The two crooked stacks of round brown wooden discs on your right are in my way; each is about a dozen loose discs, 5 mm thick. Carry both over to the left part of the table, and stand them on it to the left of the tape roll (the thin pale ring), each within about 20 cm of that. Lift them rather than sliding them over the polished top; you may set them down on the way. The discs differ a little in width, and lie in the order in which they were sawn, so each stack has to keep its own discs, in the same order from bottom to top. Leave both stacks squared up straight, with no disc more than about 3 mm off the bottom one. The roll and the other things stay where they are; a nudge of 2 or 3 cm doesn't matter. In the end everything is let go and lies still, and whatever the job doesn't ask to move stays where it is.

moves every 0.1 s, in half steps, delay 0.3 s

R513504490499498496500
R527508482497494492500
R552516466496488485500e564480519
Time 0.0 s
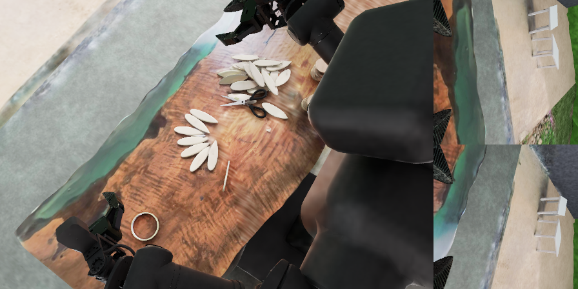C574 R494699409422559523527499596095e599659330 L407700272447557563576499565095e522661212

R572524453497486480500e584472522
R594532442498482474500
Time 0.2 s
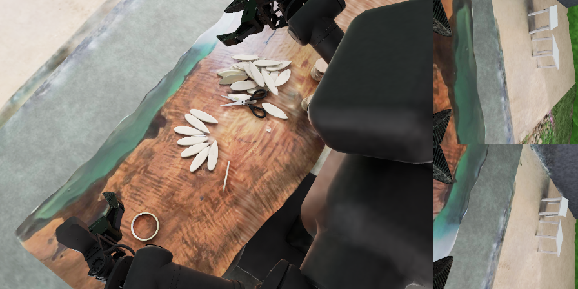C574 R498700406424561520525500597095e602658331 L407700272447557563576499565095e522661212

R601534431497480472500
R607534429497480470500
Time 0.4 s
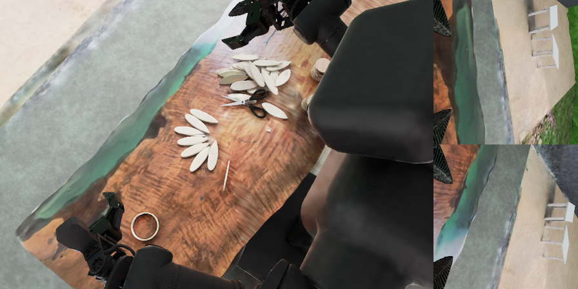C574 R503701403426565517521499598095e608656332 L407700272447557563576499565095e522661212

R607534429497478470500
R604534429498478471500
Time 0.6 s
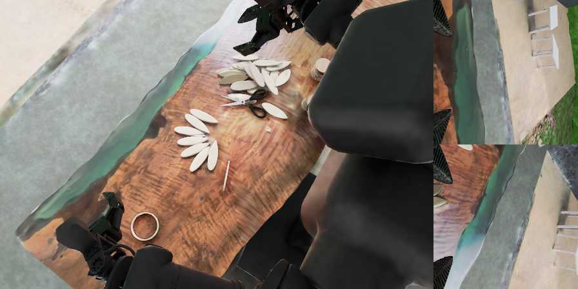C574 R515705395433574509513499599095e618652333 L407700272447557563576499565095e522661212

R607536429498480471500
R609536425499480468500
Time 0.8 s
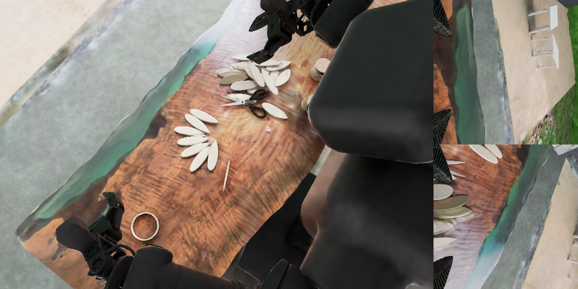C574 R525708388440580504505498600095e626647333 L407700272447557563576499565095e522661212

R608536427499478468500
R605534426500478470500
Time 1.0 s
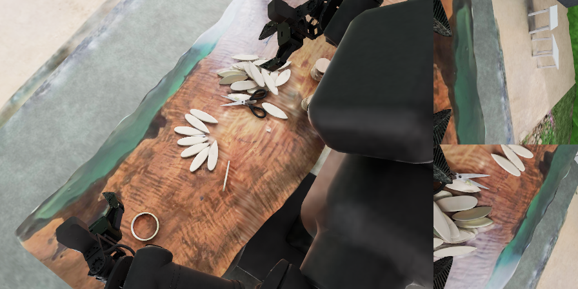C574 R535711381448586500498498600095e633642333 L407700272447557563576499565095e522661212

R608534427503478470500
R608532424503480470500
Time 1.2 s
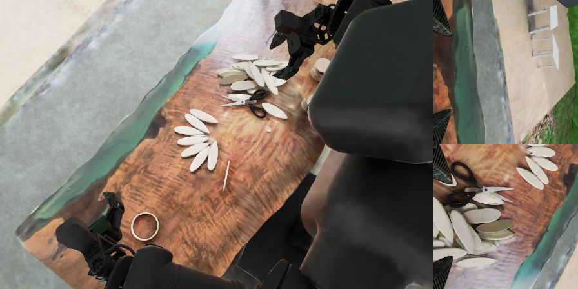C574 R545714375458590497491499600095e639637333 L407700272447557563576499565095e522661212

R608532424503480470500
R594528432502482473500
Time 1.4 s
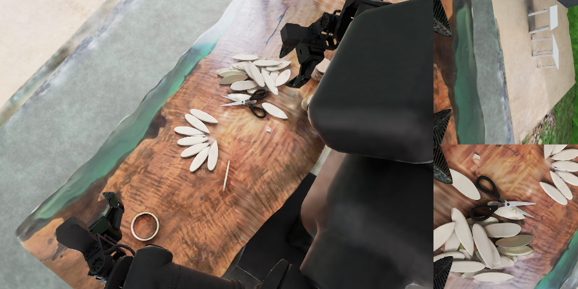C574 R555717368467594496483498599095e644631333 L407700272447557563576499565095e522661212

R583524437502484479500
R558516457502488486500
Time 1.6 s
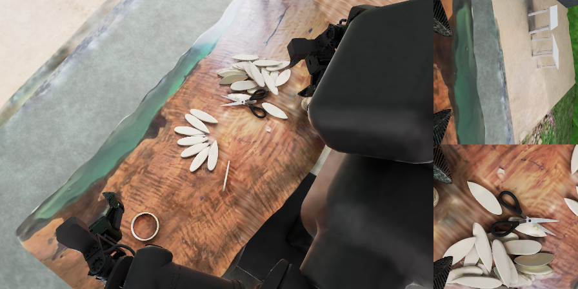C574 R565720362477597496477499597095e647625334 L407700272447557563576499565095e522661212

R540512467500492490500
R518506487501496494500
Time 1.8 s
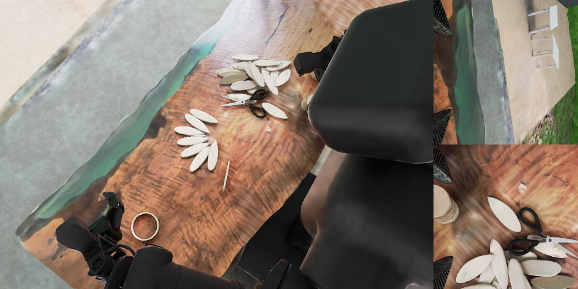C574 R572722357483598496472499596095e650621334 L407700272447557563576499565095e522661212

R508502494
hold
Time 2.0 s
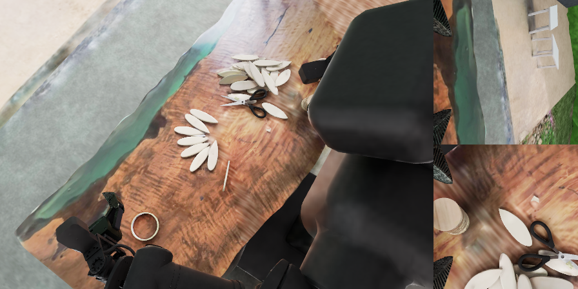C574 R575723354486599496470500595095e651620334 L407700272447557563576499565095e522661212

hold
hold
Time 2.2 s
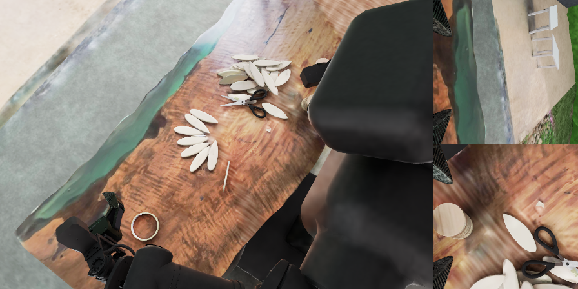C574 R576723354487599496470500595095e651619334 L407700272447557563576499565095e522661212

R506516508
R511532514500500497500
R518566517501500494500
R515588514501500494500
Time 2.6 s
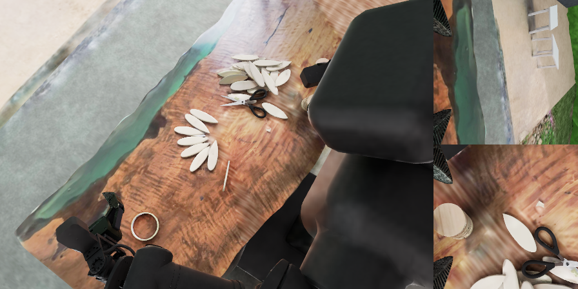C574 R577725354487599496469500595095e650620335 L407700272447557563576499565095e522661212

R514586509
R508574507500502497500
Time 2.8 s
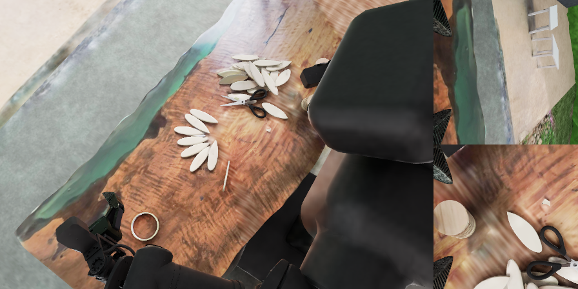C574 R578733356489599497469500595095e649623335 L407700272447557563576499565095e522661212

R505550504500500497488
R503530500500500500488
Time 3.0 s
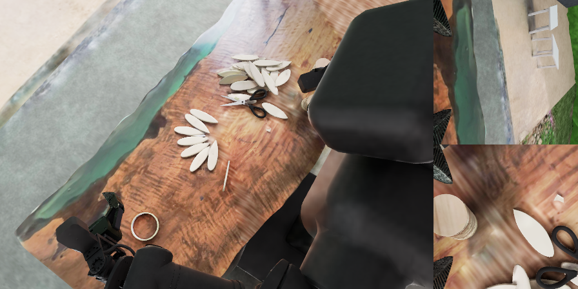C574 R580739357490599497469500595095e647625335 L407700272447557563576499565095e522661212

R498508501501500502478
R502496499500502500482
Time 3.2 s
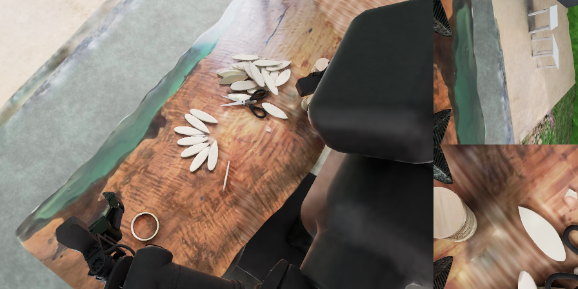C574 R581745358491600497469500595091e645628335 L407700272447557563576499565095e522661212

R500490500500502500476
R500490500500500500483
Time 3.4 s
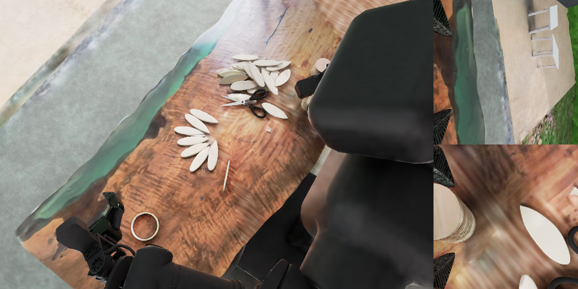C574 R581746358491600497469500595082e645628335 L407700272447557563576499565095e522661212

R500494500496500508489
R502498499493500518500
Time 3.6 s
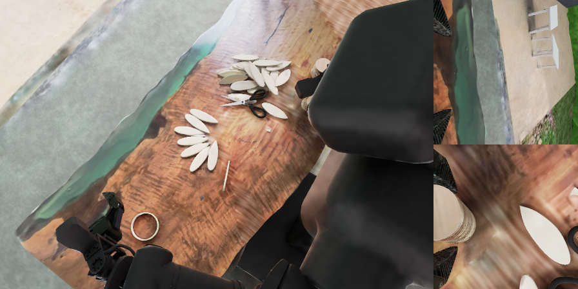C574 R581745358491600497469500595069e645628335 L407700272447557563576499565095e522661212

R510500503495502516500
R514502499494502515500
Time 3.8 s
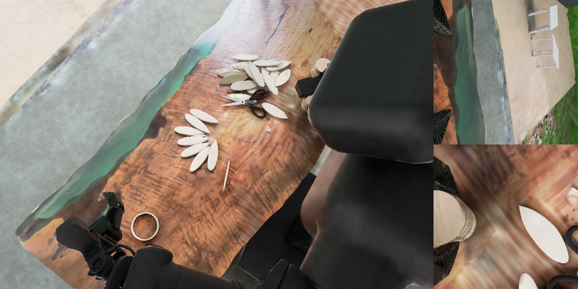C574 R579744357488599496468500595060e646627334 L407700272447557563576499565095e522661212

R508500501496502508493
R512502503500502500493
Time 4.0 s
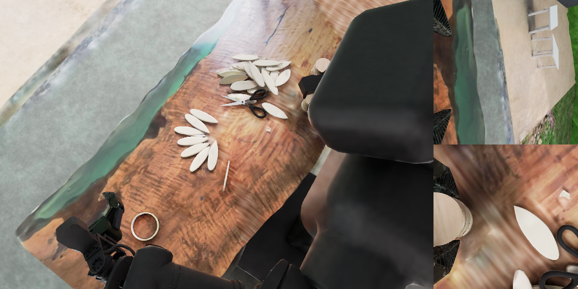C574 R579744357479598493468500595059e649624333 L407700272447557563576499565095e522661212

R503500500500502500460
R500500497500502500460
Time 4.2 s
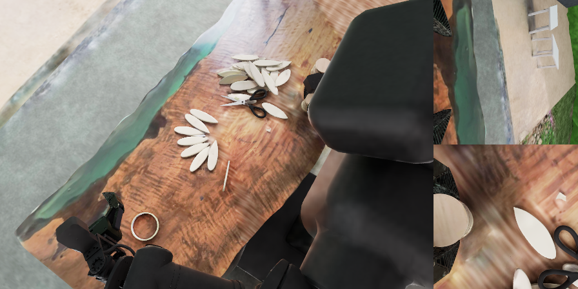C574 R580744357477597492469500595058e649623332 L407700272447557563576499565095e522661212

R500500497500500500460
R500500497500500500460
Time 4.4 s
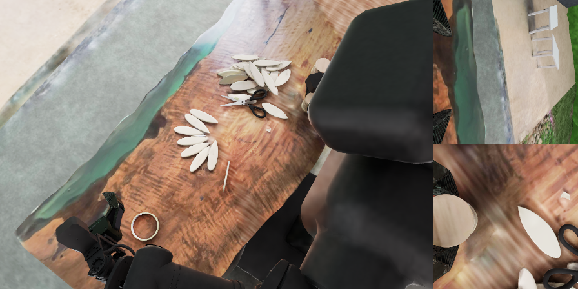C574 R581744358477597493469500595053e650623332 L407700272447557563576499565095e522661212

R500500497500500500460
R499488498
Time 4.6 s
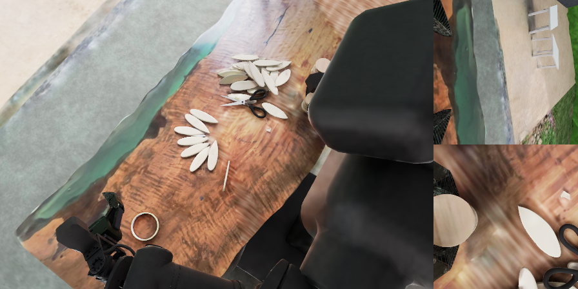C574 R581744358478597493469500595053e650623331 L407700272447557563576499565095e522661212

R500476500
R501454502
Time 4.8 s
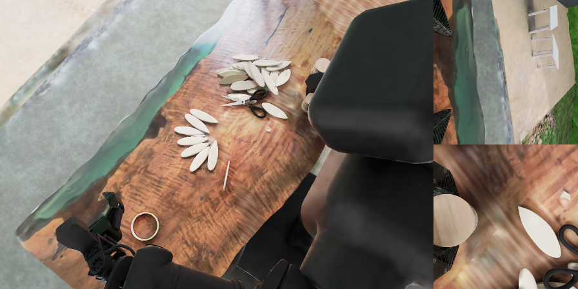C574 R581744358478597493469500595053e650622331 L407700272447557563576499565095e522661212

R503440500
R500450500
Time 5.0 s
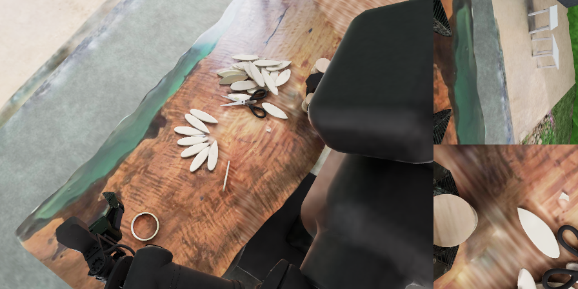C574 R580740357477597493469500595053e651621331 L407700272447557563576499565095e522661212

R502466499
R502482499
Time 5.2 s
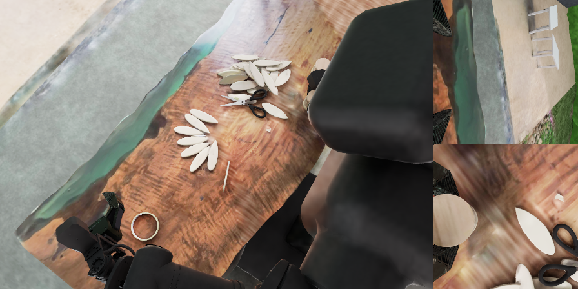C574 R580736358477597493469500595053e652618331 L407700272447557563576499565095e522661212

R502494499
hold
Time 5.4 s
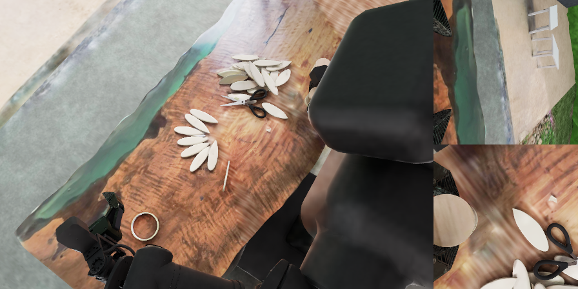C574 R580732357477597493469500595053e653616330 L407700272447557563576499565095e522661212

hold
hold
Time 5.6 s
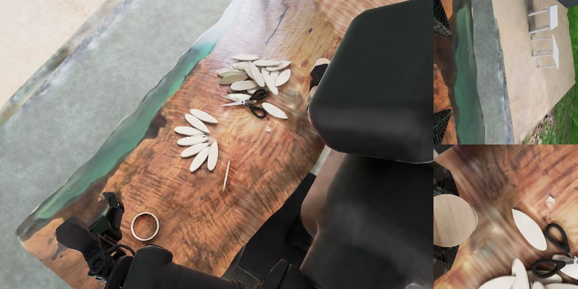C574 R580731357477597493469500595053e653616330 L407700272447557563576499565095e522661212

R487500490498502501490
R474500482498504501490
R444498462
R423498451
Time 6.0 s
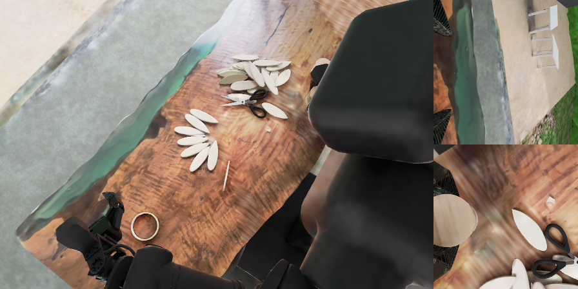C574 R580732357478597493470500595053e653616330 L407700272447557563576499565095e522661212

R400496433500490503490
R389496429500482503490
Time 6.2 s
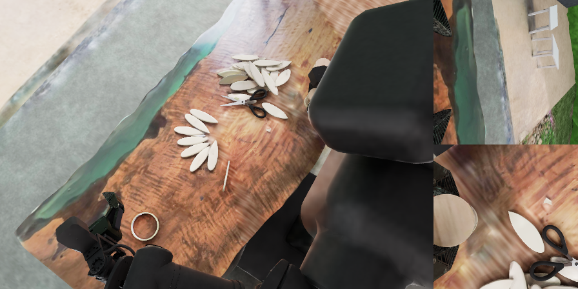C574 R577732354479597493471500596053e652619330 L407700272447557563576499565095e522661212

R386494428499464506490
R390494433499452506490
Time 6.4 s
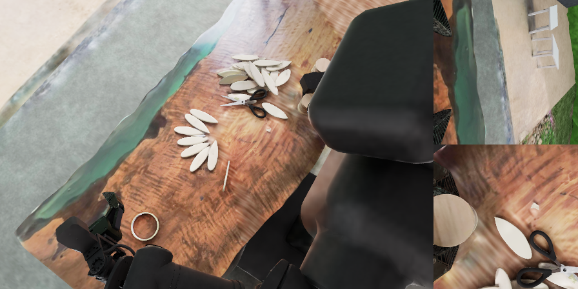C574 R567732346480598492468501595053e647627333 L407700272447557563576499565095e522661212

R412496449501446502490
R427498462502444503490
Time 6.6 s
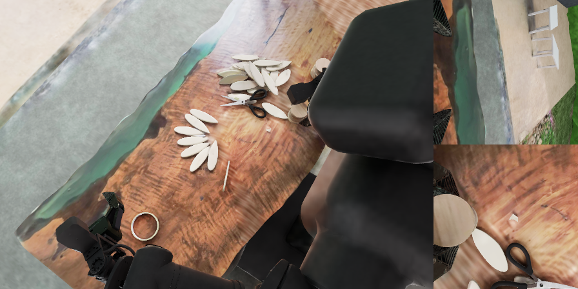C574 R557732338480597489456501590053e640633339 L407700272447557563576499565095e522661212

R442498476502444503490
R452498479501444502490
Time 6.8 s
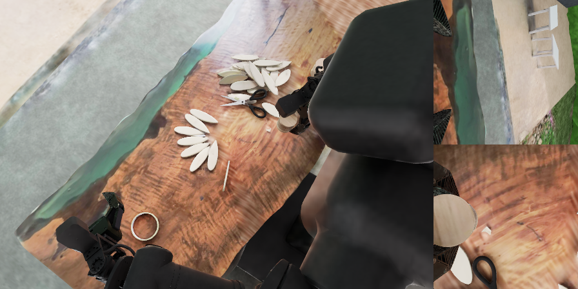C574 R550732333482597485443502582053e635636345 L407700272447557563576499565095e522661212

R454498485502444503490
R458500487502444503490
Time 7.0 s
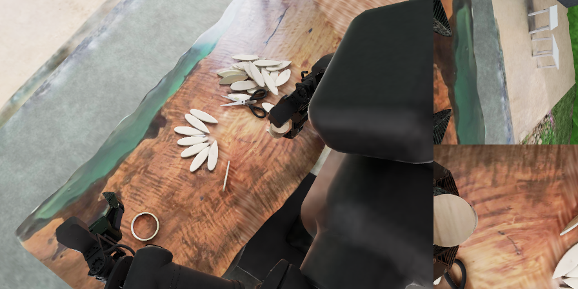C574 R545731329484597481428502569053e628638353 L407700272447557563576499565095e522661212

R460500487504444502490
R460500487504446502490
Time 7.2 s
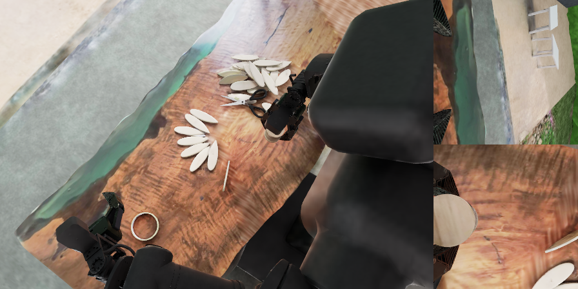C574 R541731326488597478416501554053e623639358 L407700272447557563576499565095e522661212

R459504486501446502490
R458508484501446502490
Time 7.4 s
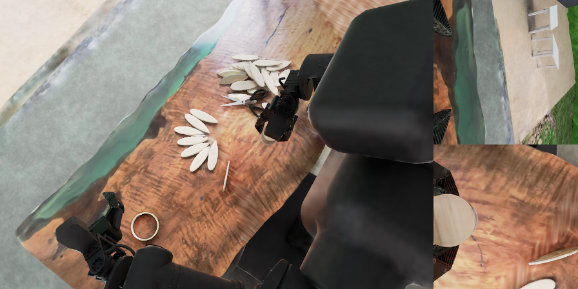C574 R538732324492597477406501535053e617640362 L407700272447557563576499565095e522661212

R459520488502450503490
R462532486502452503490
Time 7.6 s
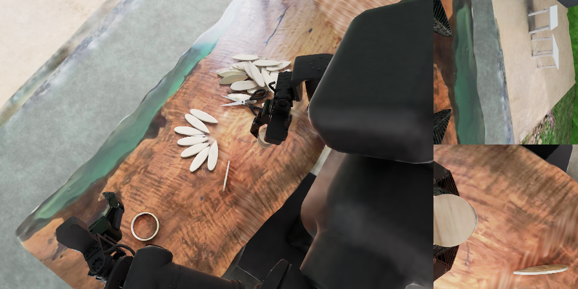C574 R535732321497597475401501516053e612641365 L407700272447557563576499565095e522661212

R475542494501466502490
R482546499500478500490
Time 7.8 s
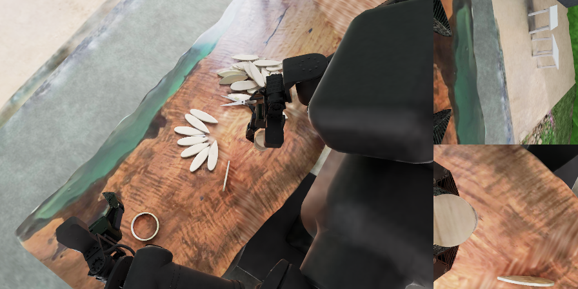C574 R532734319501597476400500497053e606642366 L407700272447557563576499565095e522661212

R491538502500488500490
R494524499
